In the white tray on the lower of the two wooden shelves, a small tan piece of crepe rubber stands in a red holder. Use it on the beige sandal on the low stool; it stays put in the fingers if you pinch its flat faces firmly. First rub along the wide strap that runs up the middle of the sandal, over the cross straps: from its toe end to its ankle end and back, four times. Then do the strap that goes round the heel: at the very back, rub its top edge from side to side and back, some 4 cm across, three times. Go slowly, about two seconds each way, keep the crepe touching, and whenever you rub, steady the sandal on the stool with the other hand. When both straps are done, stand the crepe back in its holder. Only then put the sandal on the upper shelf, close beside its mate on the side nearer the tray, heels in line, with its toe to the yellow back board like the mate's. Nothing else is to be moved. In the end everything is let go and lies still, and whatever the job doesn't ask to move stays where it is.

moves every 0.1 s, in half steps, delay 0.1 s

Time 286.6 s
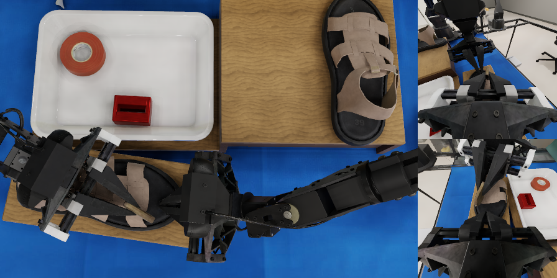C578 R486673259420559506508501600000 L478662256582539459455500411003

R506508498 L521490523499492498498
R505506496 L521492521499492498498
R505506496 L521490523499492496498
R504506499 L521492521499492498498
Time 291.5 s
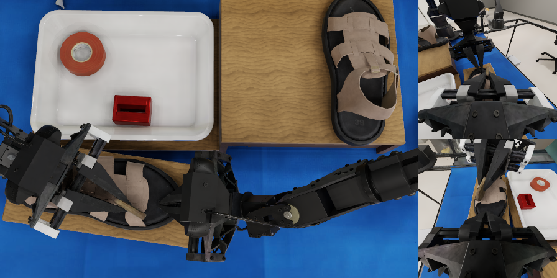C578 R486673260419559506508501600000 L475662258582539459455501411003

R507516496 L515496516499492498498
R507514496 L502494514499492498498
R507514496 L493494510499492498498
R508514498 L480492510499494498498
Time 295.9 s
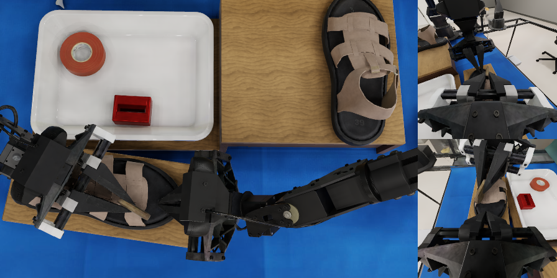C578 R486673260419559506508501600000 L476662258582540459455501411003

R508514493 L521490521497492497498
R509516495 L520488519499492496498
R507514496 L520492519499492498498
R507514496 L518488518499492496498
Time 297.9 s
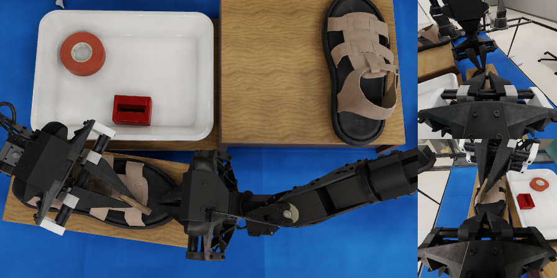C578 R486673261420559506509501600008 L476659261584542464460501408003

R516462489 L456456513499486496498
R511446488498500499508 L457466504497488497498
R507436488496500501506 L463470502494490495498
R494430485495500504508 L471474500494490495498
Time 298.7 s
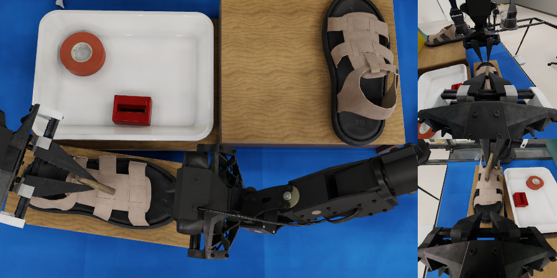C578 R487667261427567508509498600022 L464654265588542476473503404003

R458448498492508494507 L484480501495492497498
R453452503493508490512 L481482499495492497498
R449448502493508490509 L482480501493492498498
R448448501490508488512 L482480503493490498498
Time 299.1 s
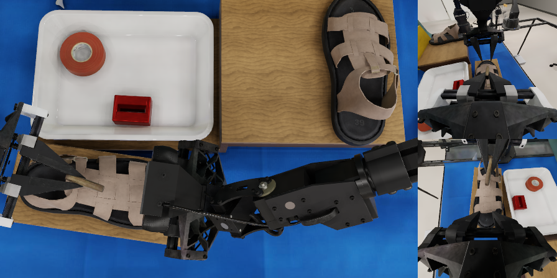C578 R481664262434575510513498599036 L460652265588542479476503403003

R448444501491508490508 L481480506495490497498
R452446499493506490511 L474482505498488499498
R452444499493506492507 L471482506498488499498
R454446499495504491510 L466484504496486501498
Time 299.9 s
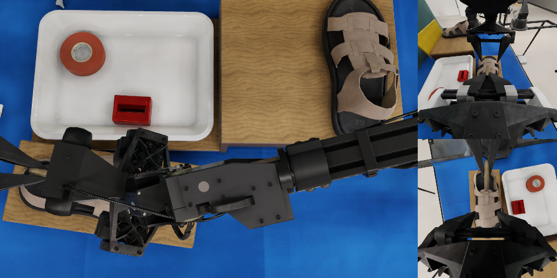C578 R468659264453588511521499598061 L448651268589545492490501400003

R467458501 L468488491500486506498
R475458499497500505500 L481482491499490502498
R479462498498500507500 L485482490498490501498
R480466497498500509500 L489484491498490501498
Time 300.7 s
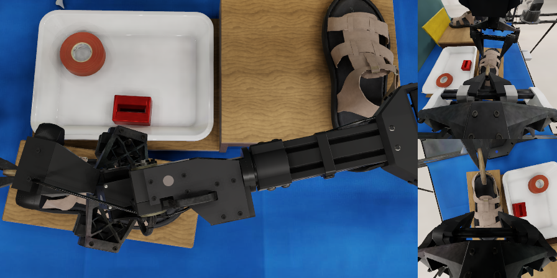C578 R464663265458590510522499598064 L440651268586551502501502400003

R482462497500498513500 L490484486500496500498
R485462498499498511500 L494484487
R486456496500498513500 L499484488
R487456498500498513500 L502484491
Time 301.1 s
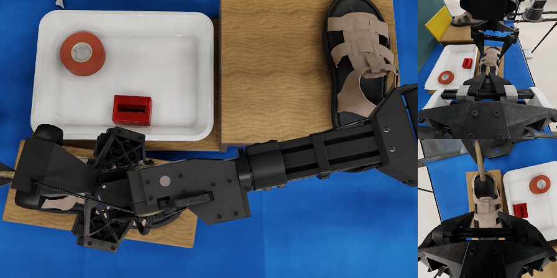C578 R463664265458590510522499598064 L439651267585552504503503400003

R487452498500498513500 L504484491
R489454499501500510500 L503484489
R489454499501498510500 L503484489
R493458496500498508500 L504488491
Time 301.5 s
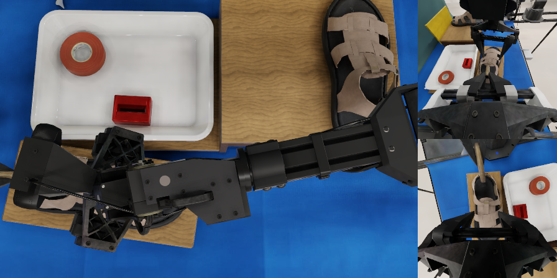C578 R462662265456589510522499598064 L439650267585552504503502400003

R495468497500500506500 L502492493
R497472497 L501494498
R499476496
R500482494
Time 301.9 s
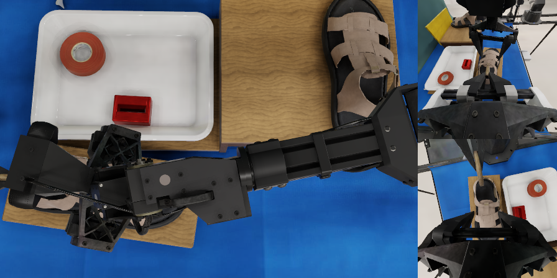C578 R461660265454588510521500598064 L439649266586551504503502400003

R499488498
hold
hold
hold
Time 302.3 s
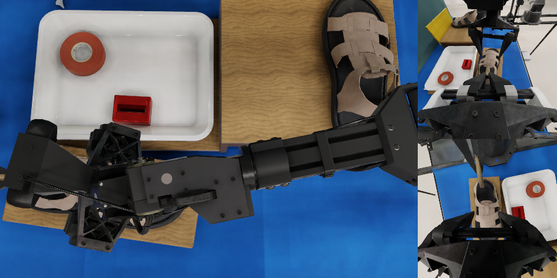C578 R461659265453588510522500598064 L439649266586551504503502400003

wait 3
R502502499
hold
R501508502499498496500
R502516506498498494500
R498526507498498494500
R494536508498498494500
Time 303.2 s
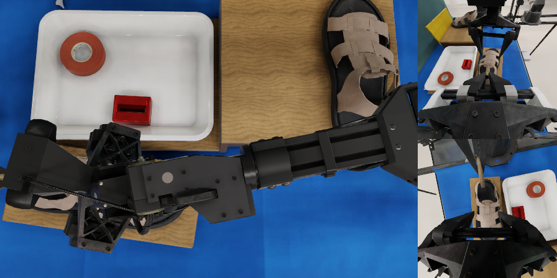C578 R462658264454588509520501598064 L439649266586551504503502400003

R491540513
R491546513500500494500
R489546514
R490546509
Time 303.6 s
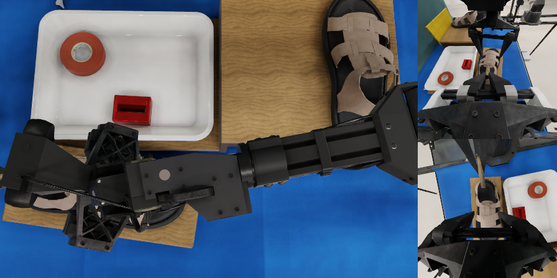C578 R461659265454588508520501598064 L439649266586551504503502400003

R491546511
R491546511
R491544513
R495538510
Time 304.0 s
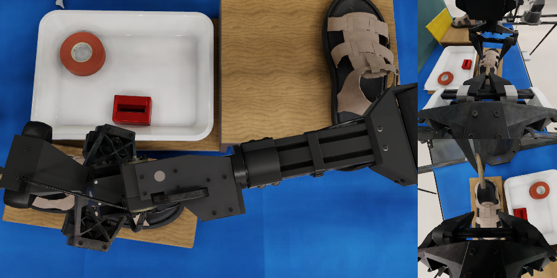C578 R460662265454588508519501598064 L439649266586551503503502400003

R496534509
R496532509
R498532509
R499532511
R499532511
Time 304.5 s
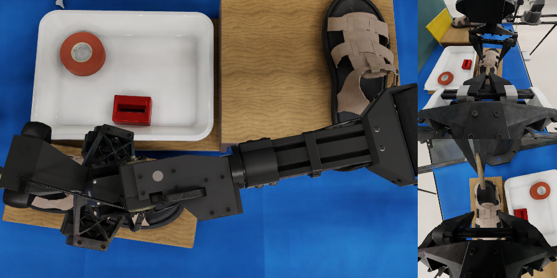C578 R459663265454589508519501598064 L439649266586551503503502400003

R499524511
R499514504
R498506501
R500504500
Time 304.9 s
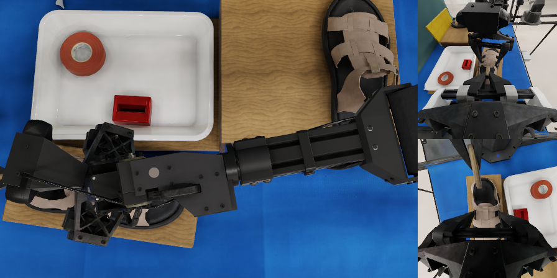C578 R459666266456589508520501598064 L439649266586551503503502400003

hold
hold
hold
R499502498500500500488
R501502498500500500488
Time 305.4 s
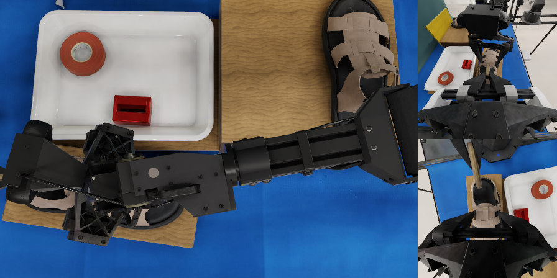C578 R459666266456589508520501598060 L439649266586551503503502400003

R500500500500500500479
R500502500500500500485
R502500499500500500489
R502504499500500500490
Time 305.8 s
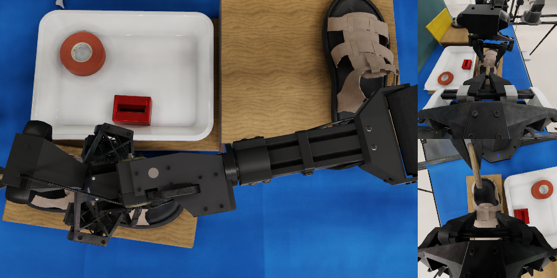C578 R459666266456589508520501598049 L439649266586551503503502400003

R501502502500500500490
hold
R504506501 L501504498500498500498
R505510496 L501506496
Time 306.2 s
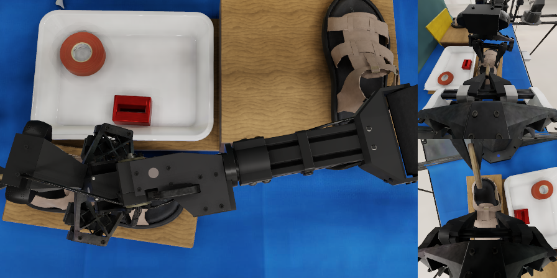C578 R459666266455589508520501598049 L439649266586551504503502400003

R507518496 L502512493500496500498
R508518498 L504516491
R512526497 L504516491
R512526497 L501518496
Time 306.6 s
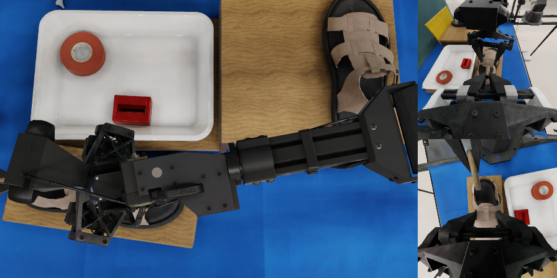C578 R459666266453588508519502598049 L440651264586551504505501400003

R511530495500500494490 L500520500
R512530497500500494490 L501520502
R511530495500500492490 L499518504
R512528497502502491490 L499516504
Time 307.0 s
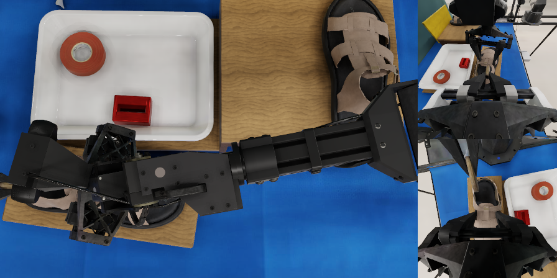C578 R459666266452587508519502598049 L440652264586551504505500400003

R512530497502502491490 L500516506
R512530497502500491490 L500514506
R512532497500502492490 L498512507
R512530497500502492490 L498510507
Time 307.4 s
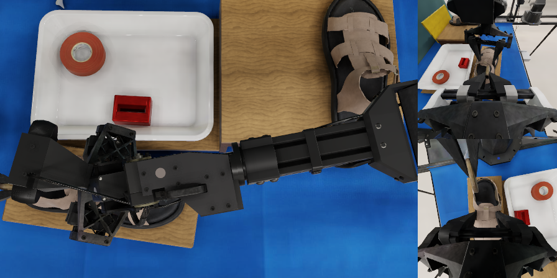C578 R459666266452587508519502598049 L440653263586550504504500400003

R512528499502502491490 L498510509
R510528497500502492490 L498510509
R512528497500502492490 L498510509
R512530497500502492490 L498510507
R510530499502502491490 L497508505
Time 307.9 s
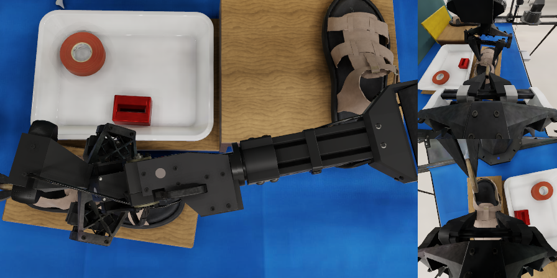C578 R459666266452587508519502598049 L440653263587550504504501400003

R512528497500500492490 L497508505
R510528499500502492490 L497508505
R512528497500502492490 L498508507
R510530497502500491490 L500508506
R510526497500500494490 L499508504
R512528497500502492490 L499506504
R510528497500500492490 L499506504
R510528499500502492490 L499506504
R510528497502500491490 L499506504
R512528497500500492490 L499506504
R510526499500502492490 L499506504
R510528497502500491490 L499506504
R510528497502500491490 L499506504
R510528497500500492490 L499506504
R512528497500500492490 L499506504
R512528497500500492490 L499506504
R510528497500500492490 L498508509
R510526497500500494490 L498508509
R511528495500500492490 L499510511
R510528497500500492490 L499510511
R510528497500500492490 L499510511
R510528497500502492490 L499510511
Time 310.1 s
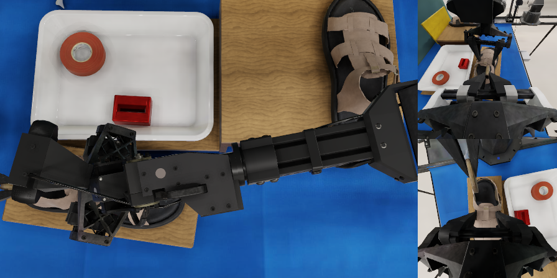C578 R459666266452587508519502598049 L440653263587549503503501400003

R511528495500500492490 L499510511
R510528497502500491490 L499510511
R510528497502500491490 L499510511501496504498
R512530497500500492490 L499510511501496504498
R510528499500500492490 L499510511501496504498
R510528497500500492490 L499510511501496504498
R510528497500500492490 L499510511
R512528497500500492490 L499510511
R512530497500500492490 L499510511
R511530495500500492490 L499510511
R510526497500500494490 L497510511501496504498
R509526495500500494490 L499510511
R510528497500500492490 L499510511
R510526497502500491490 L499510511
R511528495502500491490 L499510511
R512528497500500492490 L497510511501496504498
R510528499500502492490 L499510511
R510528497502500491490 L499510511
R510530497502500491490 L500504506
R510528499500502492490 L501500504
R512528497500500492490 L498502509
R510528499500502492490 L494504516501496504498
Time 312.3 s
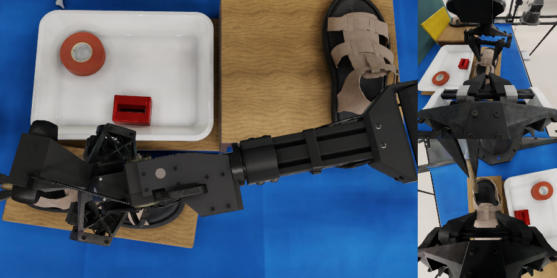C578 R459666266452587508519502598049 L440653263587549503503501400003

R510528497502500491490 L492504521501496504498
R512530497500500492490 L489504528
R512528497500500492490 L492506531
R510526497500500494490 L494506531
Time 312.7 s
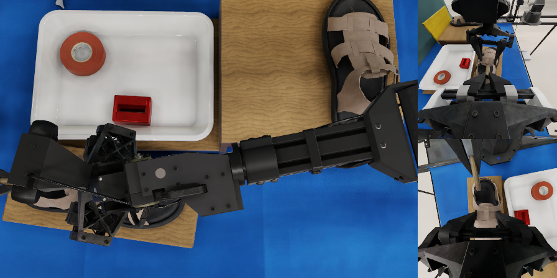C578 R459666266452587508519502598049 L439653266587550504504501400003

R510528497502500491490 L499506532
R510528497502500491490 L503508532
R510530499500502492490 L508508533
R512528497500500492490 L510508533
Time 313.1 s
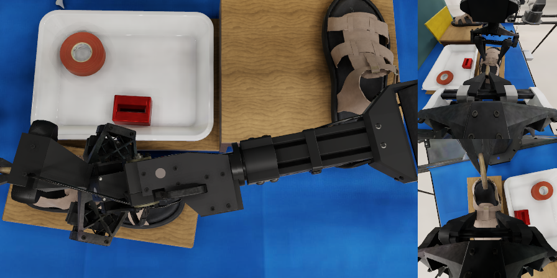C578 R459666266452587508520502598049 L439653269587550503503501400003

R512530497500500492490 L511508532
R510526497500500494490 L515508529
R510528497500500492490 L513506523
R510528497502500491490 L512504521
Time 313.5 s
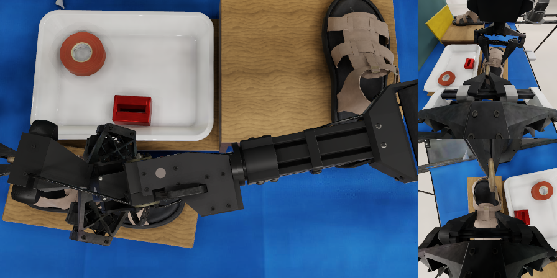C578 R459666266452587508520502598049 L442654273586551503503501400003

R510526497502500491490 L509504516
R510530497502500491490 L506504515
R512530497500500492490 L502502508
R512530497500500492490 L497502505
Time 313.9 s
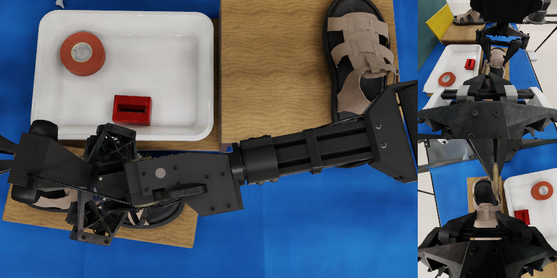C578 R459666266452587508520502598049 L443654274586551503503501400003

R510528497502500491490 L493500498
R510528497502500491490 L490502493
R510530497502500491490 L485502486
R512528497500500492490 L481502478
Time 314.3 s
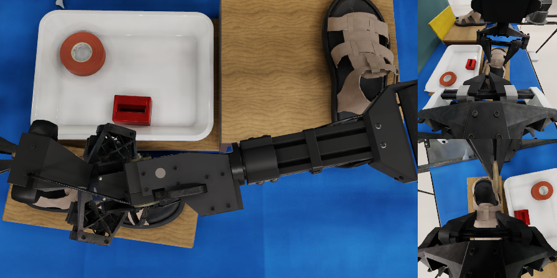C578 R459666266452587508520502598049 L442654274587549506506502400003

R512528497500500492490 L480502473
R510530497500500492490 L480502466497502505498
R510526497500500494490 L481502464495502506498
R510528497500500494490 L485502463495504506498
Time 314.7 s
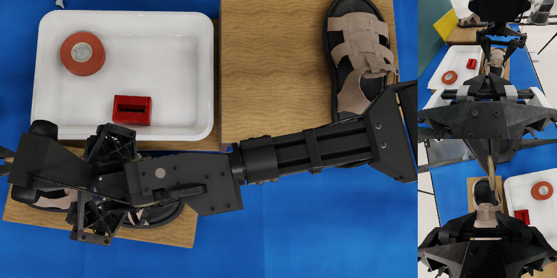C578 R459666266452587508520502598049 L440653272587548509508504400003

R511528495502500491490 L488502460495506506497
R510528497502500491490 L492500459495506506498
R510528499500500492490 L495500460493508506497
R510530499500500492490 L499500461493508506498
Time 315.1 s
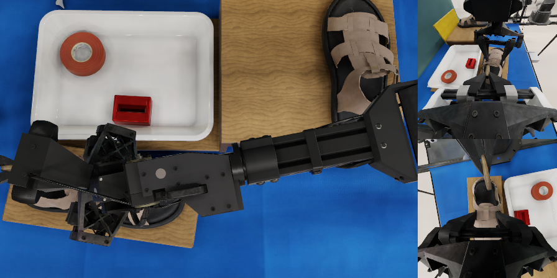C578 R459666266452587508519502598049 L440653269587548510509505401003

R512530497500500492490 L502498464493506504498
R511528495500500492490 L505498467493504504498
R510526497500500492490 L505498476494504502498
R510528497500500492490 L505494480494504502498
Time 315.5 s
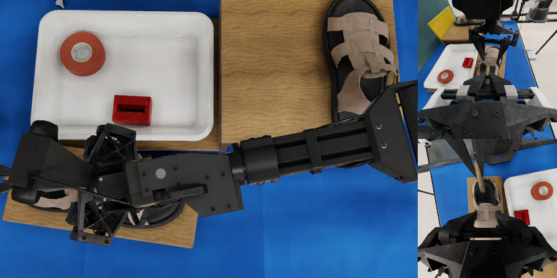C578 R459666266452587508519502598049 L440654266586551509507505400003

R512530497500500492490 L502492485494504502498
R511528495500500492490 L499490488494504500498
R510528497500500492490 L494490493494504500498
R510528497500500492490 L491492498
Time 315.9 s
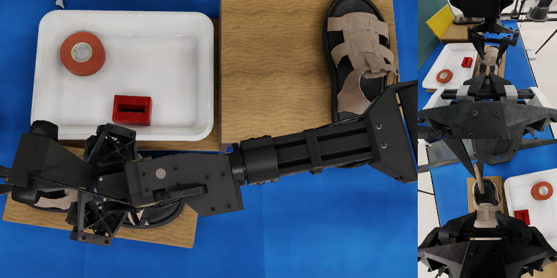C578 R459666266452587508519502598049 L440655266586551508507503400003

R511530495500500492490 L490492503
R512530497500502492490 L490496507
R511526495500500492490 L491498513
R512530497502500491490 L493498519
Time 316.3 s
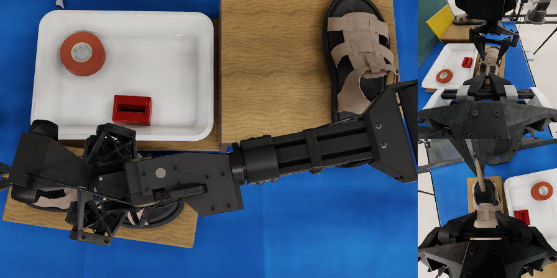C578 R459666267452587508520502598049 L439654268586550506506502400003

R511528495502500491490 L497500520
R512528490502498491490 L500502523
R515528487499498490490 L507502525
R513530488499498490490 L511502530
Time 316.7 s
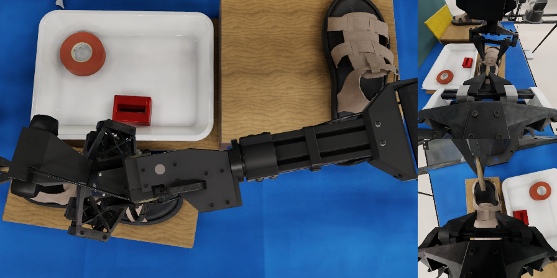C578 R458666268451587509521502598049 L439654270586551503503501400003

R514530485501498489490 L515504531
R515530487501498489490 L514502527
R515530487502498491490 L514502521
R514530485502498491490 L514500519
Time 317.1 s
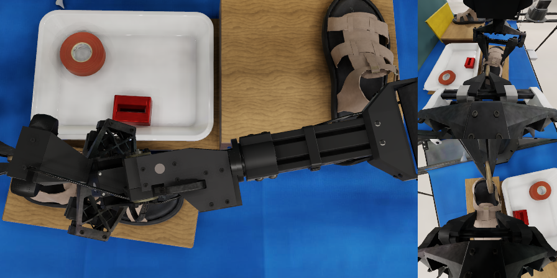C578 R458666268452587509521502598049 L441655273585552504504501400003

R513528486500498492490 L512496511
R513528486502496491490 L509496508
R513528486502498491490 L505494503
R513528486502498491490 L500494500
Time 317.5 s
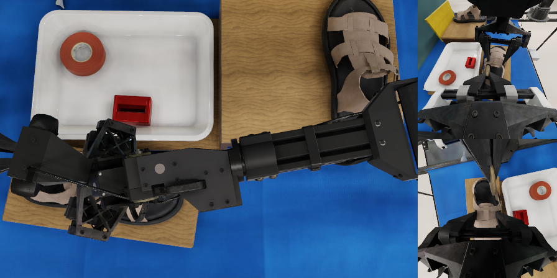C578 R458666268452587509521502598049 L442656274585552504504501400003

R513526486500498492490 L494492493
R514530485501498489490 L492492488
R513528486502498491490 L488492481
R513528486500498492490 L486492475
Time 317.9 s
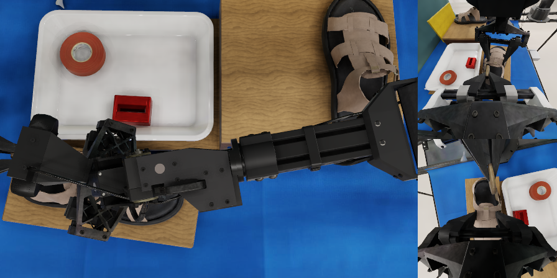C578 R458666268452587509521501598049 L441655274586551506506503400003

R514530485499498490490 L483492470
R516530485499498490490 L483490463
R516528485499500490490 L484492461495504504498
R517528487499500490490 L486494460495504504498
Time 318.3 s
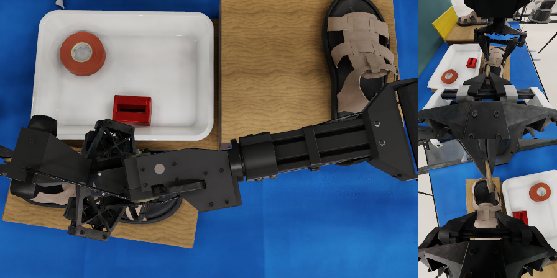C578 R458666268451587509520501598049 L440654272587549509507504400003

R517528487499500490490 L491494461495504504498
R517528487499500490490 L495494462495504504498
R517528487499500490490 L497494468494504502498
R517528487499500490490 L499490469494504502498
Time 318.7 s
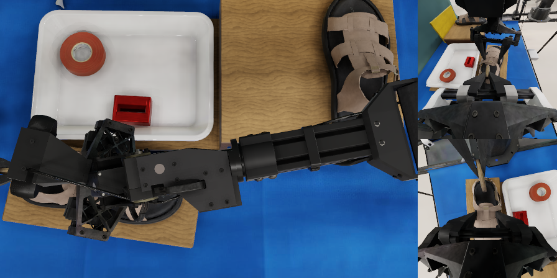C578 R458666268451587509520501598049 L439655269586551509508505400003

R517528487499500490490 L504488470494504500498
R517526487499500490490 L508488469494506500498
R517528487499500490490 L509488468492506500498
R517528487499500490490 L509488472494504500498
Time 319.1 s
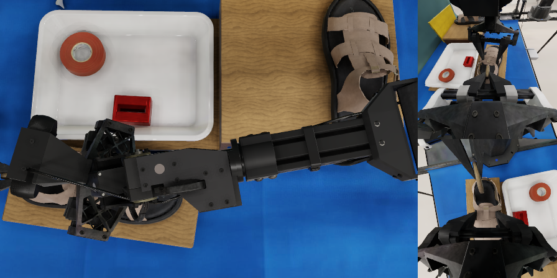C578 R458666268451587509520501598049 L440655267585551509507505400003

R516528485499500490490 L508488477494504500498
R517528487499500490490 L506488479493504498498
R517526487499500490490 L505486480493504498498
R517528487499500490490 L503486482495504497498
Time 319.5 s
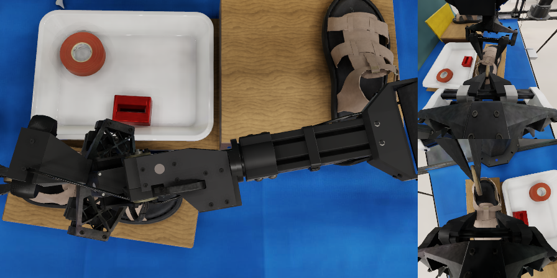C578 R458666268451587509520501598049 L440655266585552509507505400003

R514526485499500490490 L503484482495504497498
R516526485499500490490 L503484482493504498498
R517528487499500490490 L503486482495504497497
R515530487499500490490 L502488487495504497498
R514528490499500490490 L502492491
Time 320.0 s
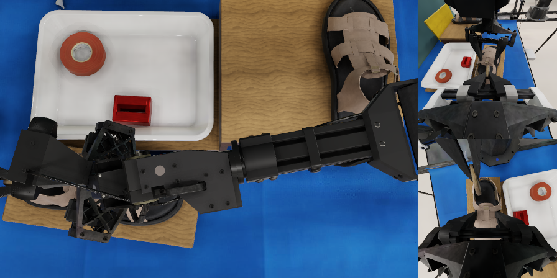C578 R458666267451587509520501598049 L441654265585551507507503400003

R514528490499500490490 L500494494
R516530489499500490490 L499498496
R514530490500500492490
R514530490500500492490 L500502506
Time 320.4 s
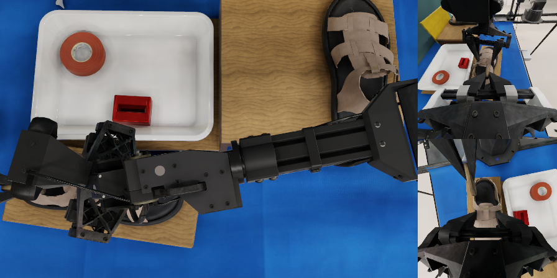C578 R458666267452587509520501598049 L440653263586551504504501400003

R514528490500500492490 L500502508
R514528490499500490490 L500502506
R514528490499500490490 L500502506
R514530490499500490490 L501502504
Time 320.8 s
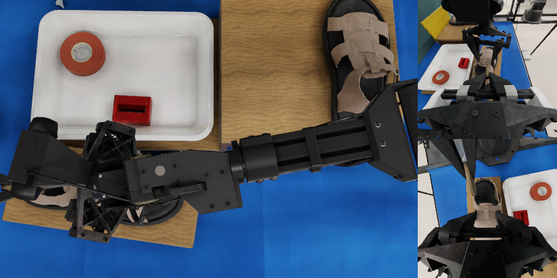C578 R458666267452587509520501598049 L440653263586551504504501400003

R514532490499500490490 L501504504
R514528490500500492490 L501502504
R512530490500500492490 L499504504
R512528490500500492490
R512528490500500492490
R512528490500500492490
R512528492500500492490
R512528490500500492490
R512528490500500492490
R512528492500500492490
R512528490500500492490 L495502506
R512528490500500492490 L488502510
R512528490500500492490 L485504513
R512528490500500492490 L484504511
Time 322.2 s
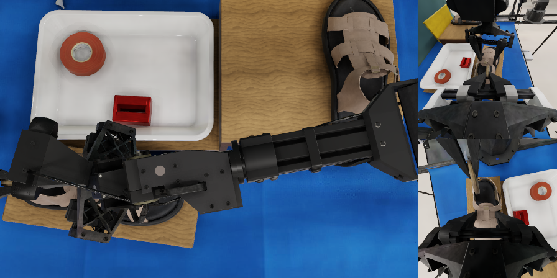C578 R459666267452587509520501598049 L440654265586550506506502400003

R512528492500500492490 L487504514
R512528490500500492490 L488506516
R512528490500500492490 L491506519
R512528490500500492490 L494506521
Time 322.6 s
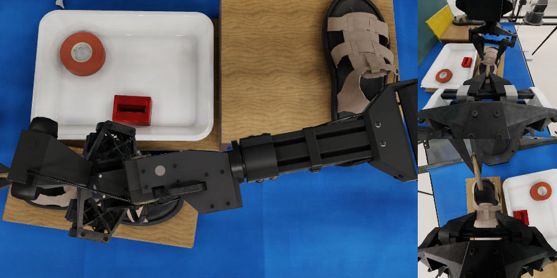C578 R459666267452587509520501598049 L438653268587550504505500400003

R512528492500500492490 L497508524
R512528490500500492490 L502508527
R512528490500500492490 L506510527
R512528490500500492490 L508510529
